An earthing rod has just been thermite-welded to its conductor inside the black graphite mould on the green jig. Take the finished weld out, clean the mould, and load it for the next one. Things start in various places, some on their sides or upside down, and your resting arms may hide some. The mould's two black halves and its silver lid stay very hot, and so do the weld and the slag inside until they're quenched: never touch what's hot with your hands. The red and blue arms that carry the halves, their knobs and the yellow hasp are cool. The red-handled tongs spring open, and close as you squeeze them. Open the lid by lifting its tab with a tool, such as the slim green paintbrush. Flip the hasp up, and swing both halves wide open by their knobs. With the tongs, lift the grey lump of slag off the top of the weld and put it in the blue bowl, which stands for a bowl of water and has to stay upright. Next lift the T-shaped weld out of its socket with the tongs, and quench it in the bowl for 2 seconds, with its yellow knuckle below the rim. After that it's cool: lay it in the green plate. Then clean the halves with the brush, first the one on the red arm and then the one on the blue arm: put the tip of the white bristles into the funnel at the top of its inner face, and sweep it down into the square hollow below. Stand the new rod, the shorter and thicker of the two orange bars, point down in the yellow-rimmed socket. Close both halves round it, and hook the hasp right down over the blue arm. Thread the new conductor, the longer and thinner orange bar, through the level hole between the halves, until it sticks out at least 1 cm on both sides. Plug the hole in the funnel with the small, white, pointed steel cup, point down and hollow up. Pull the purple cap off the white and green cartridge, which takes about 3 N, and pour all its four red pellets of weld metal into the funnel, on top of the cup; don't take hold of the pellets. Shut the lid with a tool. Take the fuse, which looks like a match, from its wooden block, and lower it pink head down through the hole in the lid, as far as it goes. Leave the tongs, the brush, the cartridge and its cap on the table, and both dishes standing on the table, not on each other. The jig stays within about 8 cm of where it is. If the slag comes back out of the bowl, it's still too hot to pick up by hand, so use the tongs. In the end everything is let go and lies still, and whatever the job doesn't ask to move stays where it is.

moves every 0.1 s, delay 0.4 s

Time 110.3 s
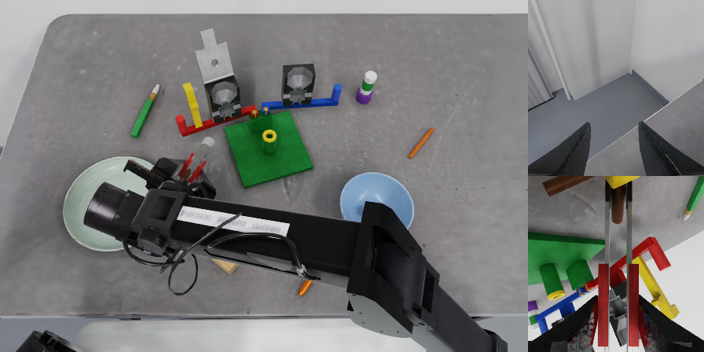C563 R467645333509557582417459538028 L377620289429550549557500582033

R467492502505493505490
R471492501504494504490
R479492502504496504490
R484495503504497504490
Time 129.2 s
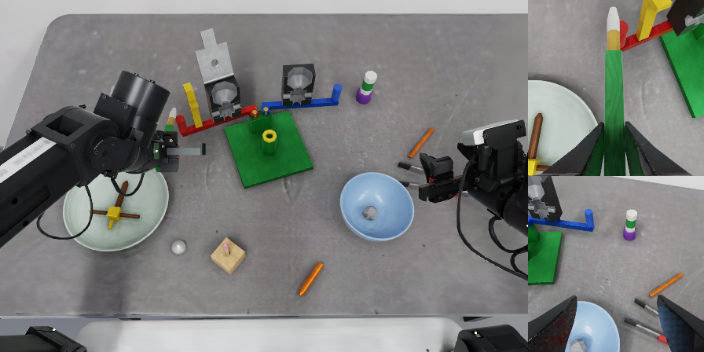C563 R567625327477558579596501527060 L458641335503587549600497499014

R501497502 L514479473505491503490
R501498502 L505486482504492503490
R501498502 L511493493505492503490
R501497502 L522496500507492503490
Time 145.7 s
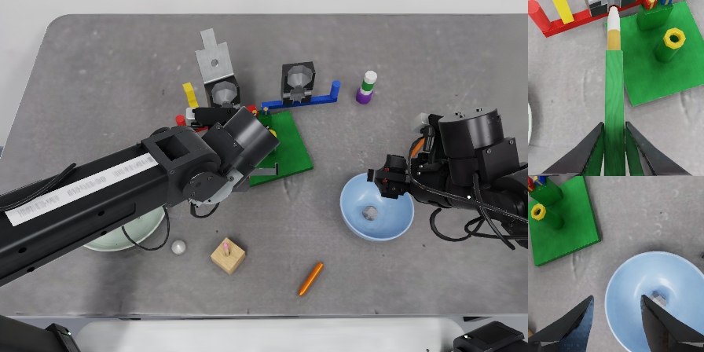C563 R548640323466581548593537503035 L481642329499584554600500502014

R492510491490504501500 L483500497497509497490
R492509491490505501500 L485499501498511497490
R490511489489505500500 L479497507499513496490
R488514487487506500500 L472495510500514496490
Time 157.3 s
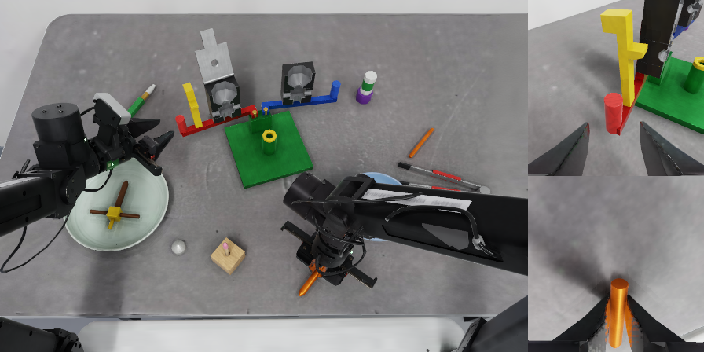C563 R524676293489599487579500439012 L454649356561542567574500433035

R499473501
R498467509506498499490
R500469514510495497490
R500476522516493496490
R499483526518493495490
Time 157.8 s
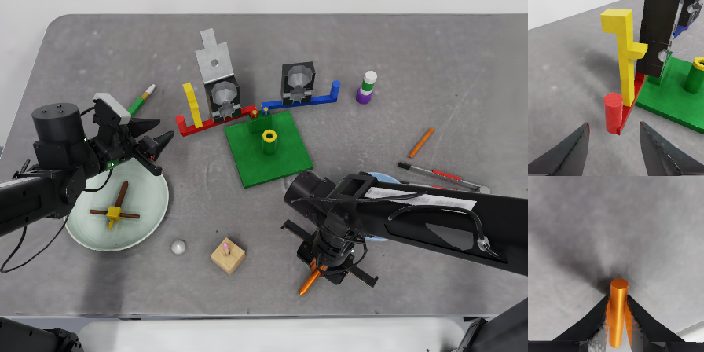C563 R524673294489599487579501439012 L454649356561542567574500433035

R497484528520493495490
R495481530521493496490
R493479532522494496490
R492478534522494496490
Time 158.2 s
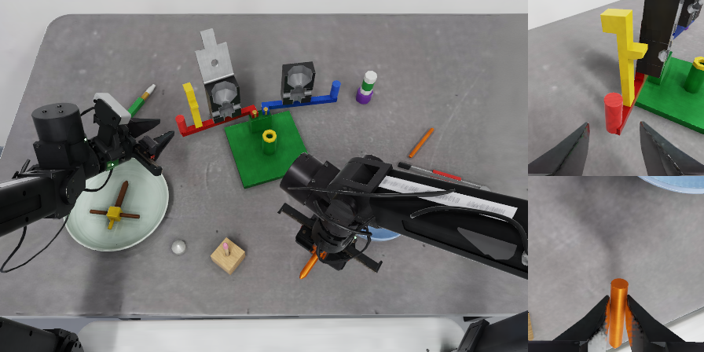C563 R523663300492600501583507444012 L454649356561542567574500433035

R490480535522494496490
R488481536522494496490
R486483538522494496490
R485484540522494496490
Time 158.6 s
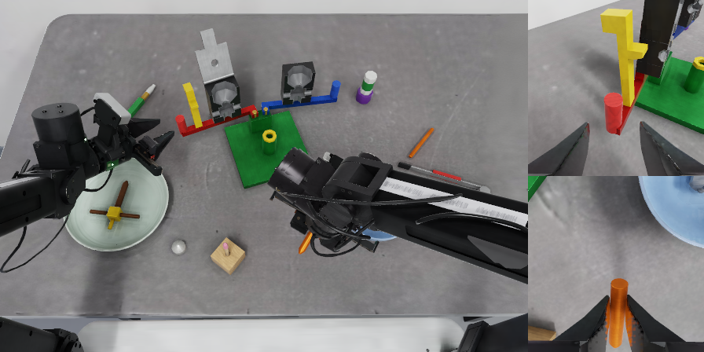C563 R522656310497597526587515453012 L454649356561542567574500433035

R483486541522494496490
R481487540522494496490
R486489527515495498490
R488487527515497497490
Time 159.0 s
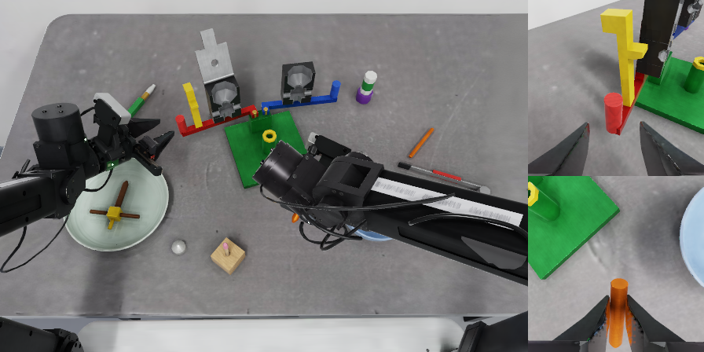C563 R518651322500587550591521464012 L454649356561542567574500433035

R487486532518498495490
R487483536522499493490
R488480535522500492490
R488481532522501491490
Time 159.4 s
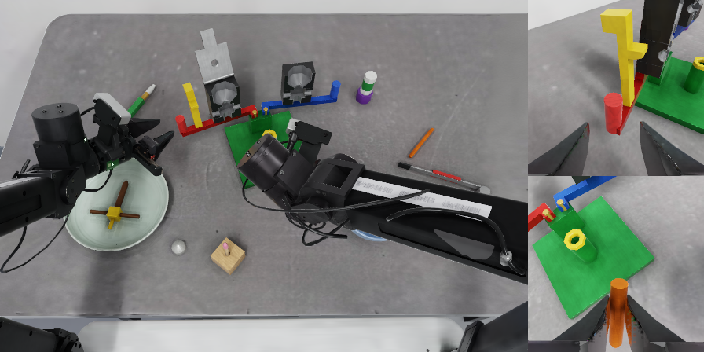C563 R513648334500574567594523475012 L454649356561542567574500433035

R487483530521501491490
R486486527520500490490
R487487524518500490490
R490490517513500493490
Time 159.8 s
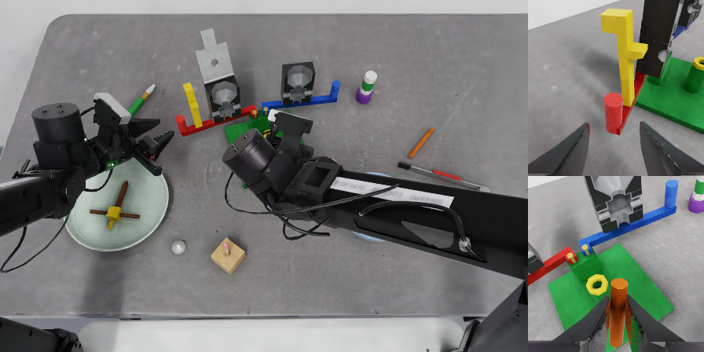C563 R510644344505558581596520480011 L454649356561542567574500433035

R493493514513501491490
R495495513514503490490
R496496509510503492490
R497498505506501496490
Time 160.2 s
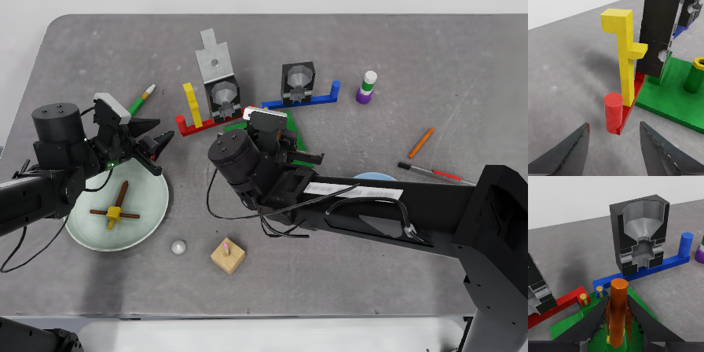C563 R505641354512535593598510483011 L454649356561542567574500433035

R498501503503500499490
R498505502502500500490
R499506501502501500490
R499507501
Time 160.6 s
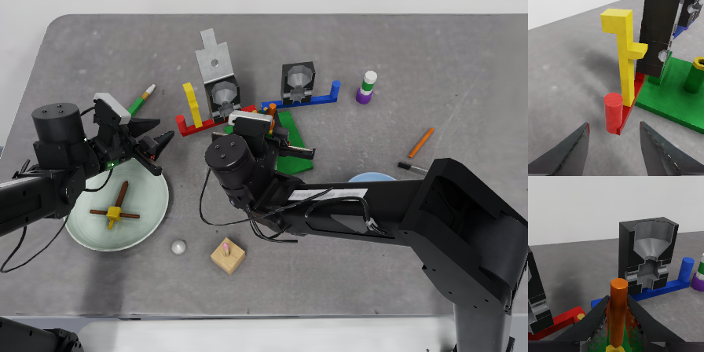C563 R504641358518521596598501481011 L454649356561542567574500433035

R499505501502500500490
R499502501
hold
hold
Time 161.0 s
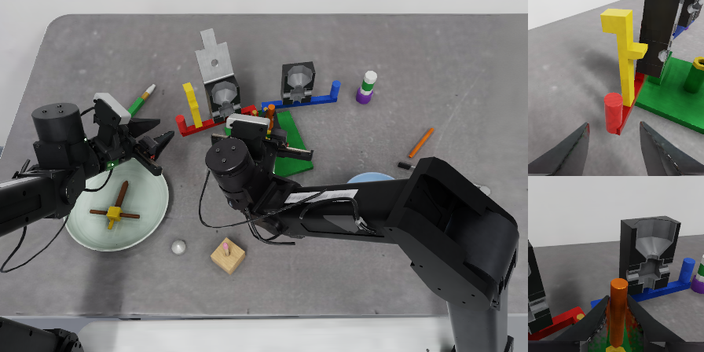C563 R504642358519519596598500480011 L454649356561542567574500433035

hold
hold
R499503501
R499505501501500499490
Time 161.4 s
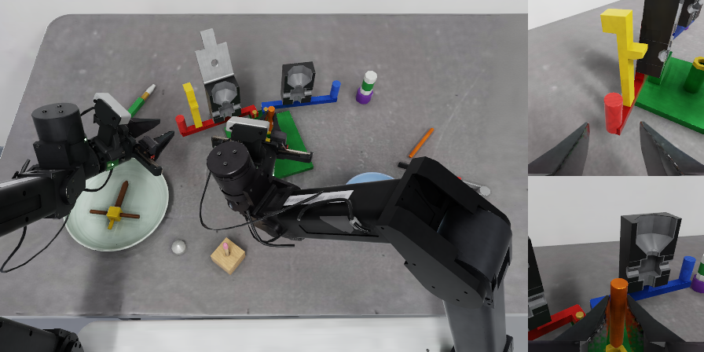C563 R504643358520518596598499480011 L454649356561542567574500433035

R499506501
R500506501502500498490
R500507500
R500508500
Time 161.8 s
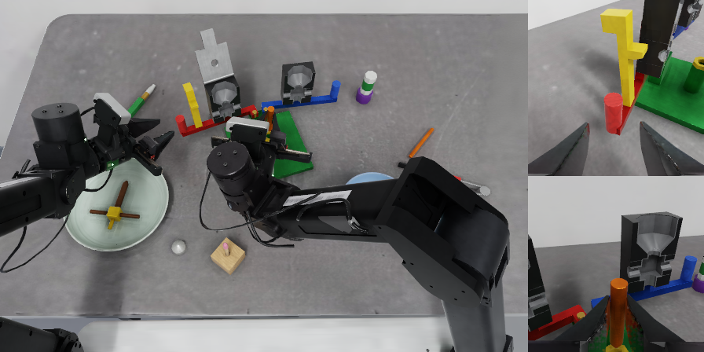C563 R503644358519517597598500480011 L454649356561542567574500433035

R499508500
R499508500
R500506500
R500506500
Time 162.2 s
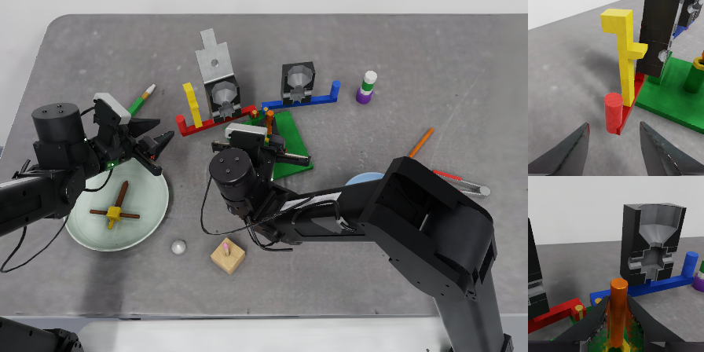C563 R503647358520515597598498480011 L454649356561542567574500433035

R500507501
R500508501
R500504501
hold
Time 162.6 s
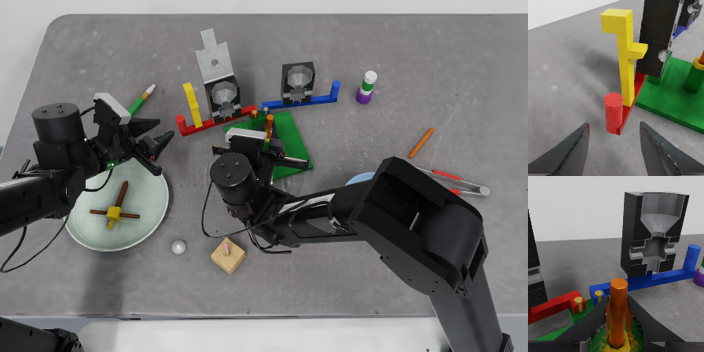C563 R503650358520515597598498480011 L454649356561542567574500433035

hold
hold
R500500501500500500524
R500500501500500500524
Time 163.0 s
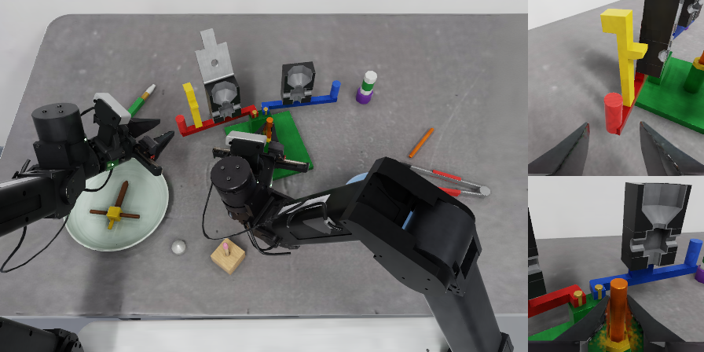C563 R503652358520515597598498480011 L454649356561542567574500433035

R500500500500500500518
hold
hold
hold
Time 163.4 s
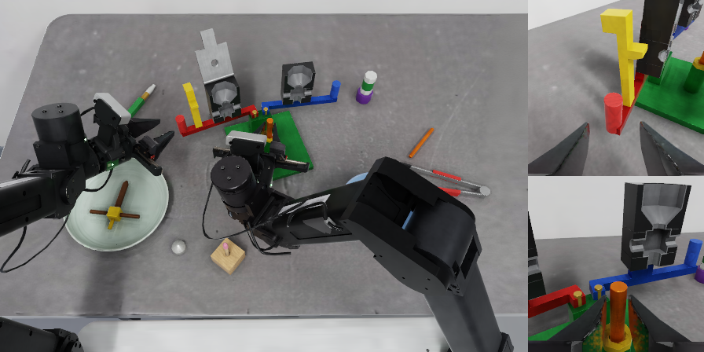C563 R503652359520515597598498480024 L454649356561542567574500433035

hold
R496495487
R494490474
R499487476496494500500
R507487486493489499500
R514493500491485498500
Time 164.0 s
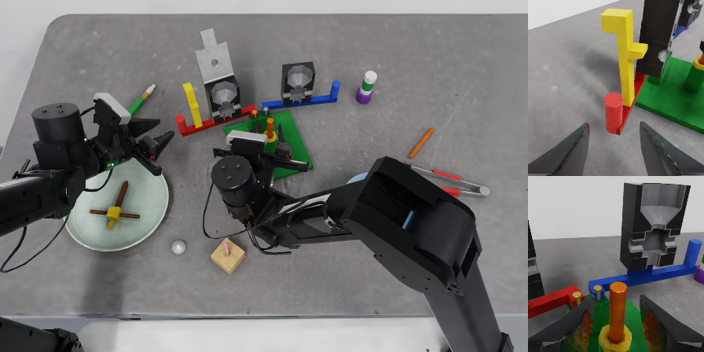C563 R503652358520515597598498480034 L454649356561542567574500433035

R516499506490482497500
R517502508490480496500
R518502509490480496500
R519502513489480496500
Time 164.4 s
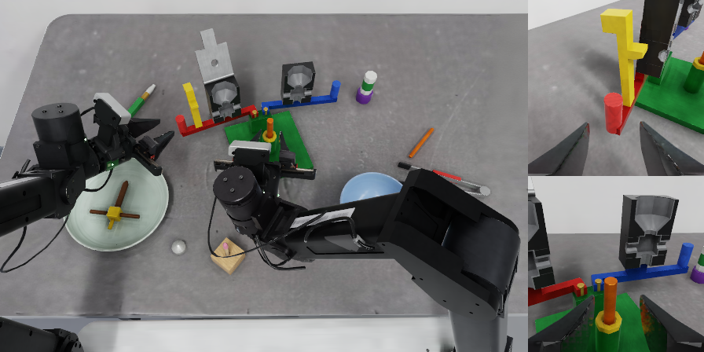C563 R504647351511520597599496489034 L454649356561542567574500433035

R522503517489480495500
R525503518489481495500
R526502517490482496500
R519501513492485497500
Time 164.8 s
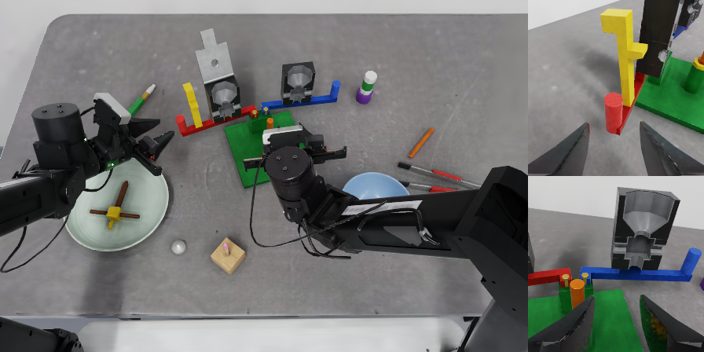C563 R513647355491532594599491512034 L454649356561542567574500433035

R518499514493486499500
R520499517492486500500
R522498518492487501500
R511499509495491501500
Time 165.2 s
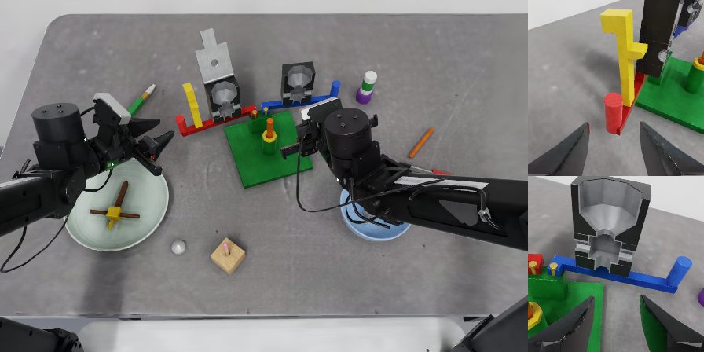C563 R525648363475545586594489533034 L454649356561542567574500433035

R506501505496492501500
R508500508496493502500
R511498510496494503500
R508498507497495502500
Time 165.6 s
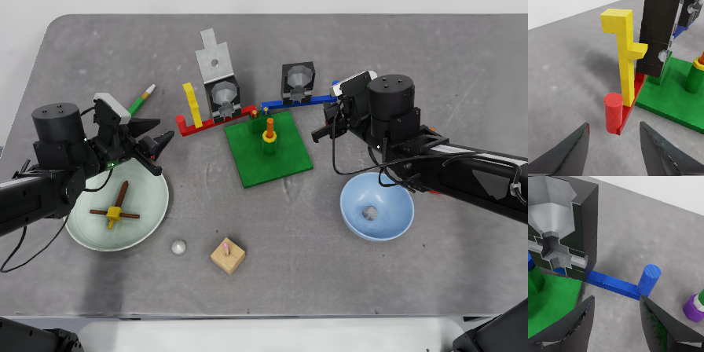C563 R534648370465552578588492546034 L454649356561542567574500433035

R504499505497495502500
R504498505498496502500
R504498504498496502500
R503498504498496502500
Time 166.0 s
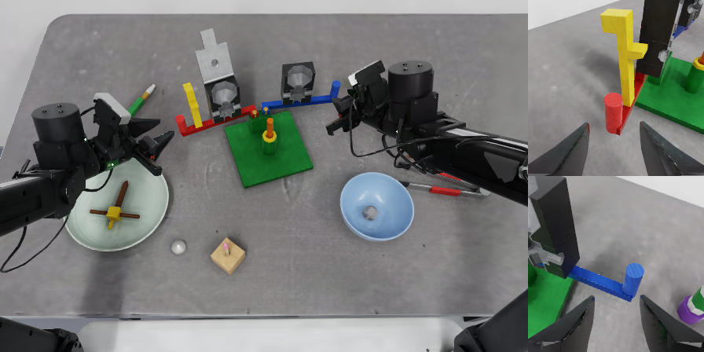C563 R538648373459555573586495551034 L454649356561542567574500433035

R503498504498497502500
R503498504499497501500
R501498502
R499497501
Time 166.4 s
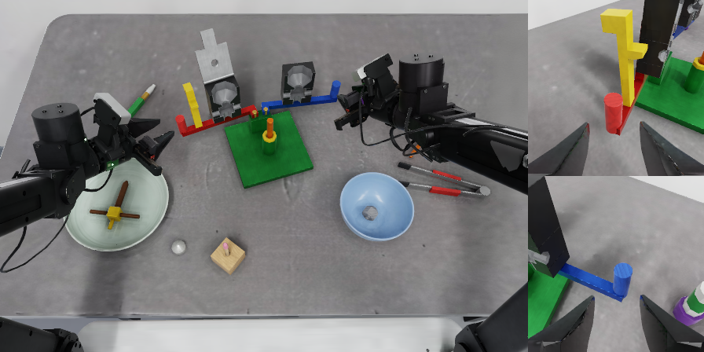C563 R541648375456557569583499555034 L454649356561542567574500433035

R498497500
R498497500
R498497500
R498497500
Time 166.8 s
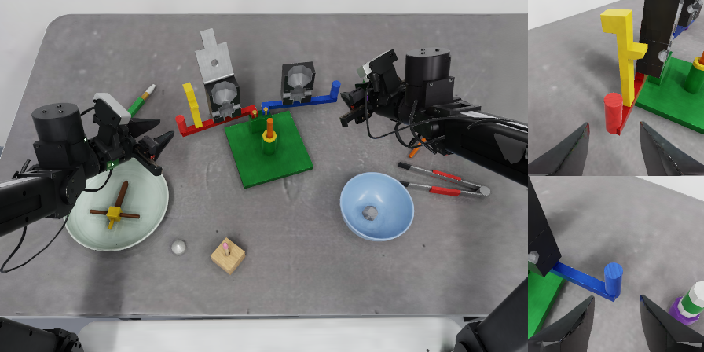C563 R542649376454558567582500557034 L454649356561542567574500433035

R498497500
R498497500
R498497500
R499497500
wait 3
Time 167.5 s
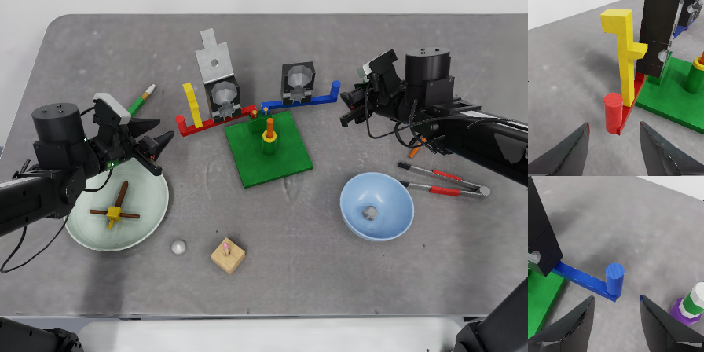C563 R542649376454558567582500557034 L454649356561542567574500433035

R496503505 L505503505
R493507511 L509507510
R490510513 L511509513
R490510513 L510508514
R491509514 L510507515
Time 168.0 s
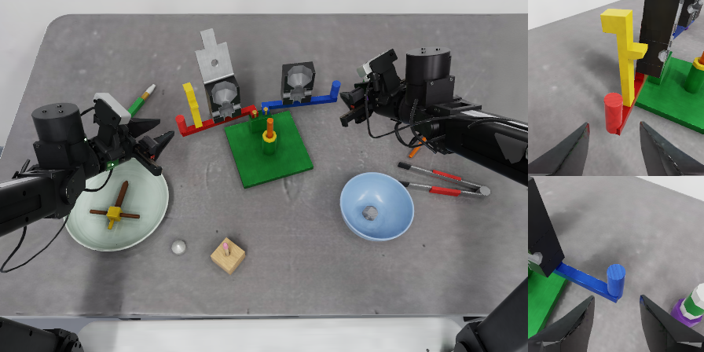C563 R542648377453558567582500558034 L455649356561542567574500433035

R491510515 L510507515
R495506510 L506504509
R498502504 L501501504
R500500502500501501475 L499500503500499501474
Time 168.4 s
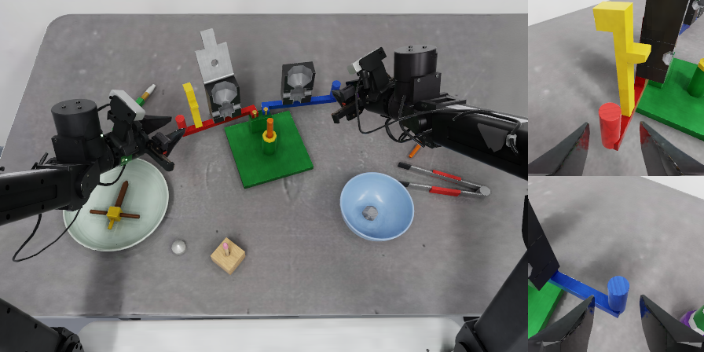C563 R538652381452558566581500558034 L459653360561543566574500432035

R500500502500501501475 L499500502500499501474
R500500501500500500486 L499502501500499501485
R500501501500501500493 L500502500500500500493
R500501501500501500493 L500502500500500500493
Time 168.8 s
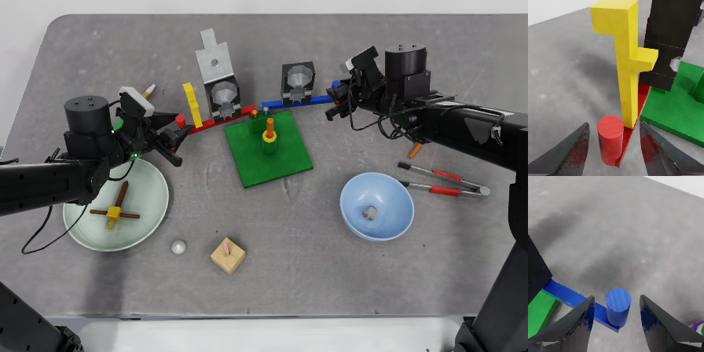C563 R536654384452558566581500558029 L461654363561542567574500432030

R500501501500501500493 L500502500500500500493
R502501488500496500490 L504502487500498500490
R505501474500492500490 L507502475
R503501463500487500490 L512502467499498500490
R500501462500486500490 L516502467499499500490
R496501462500486500490 L520502469499499500490
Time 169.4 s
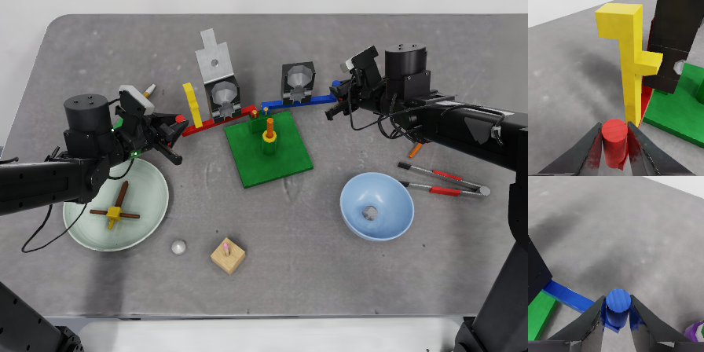C563 R536654383452558566581501558017 L461654363560542568575500434017

R492501461500486500490 L523502469499499500490
R487501461500485500490 L527501470500500500490
R484500461500484500490 L531501471500501499490
R478501461499483501490 L535501473
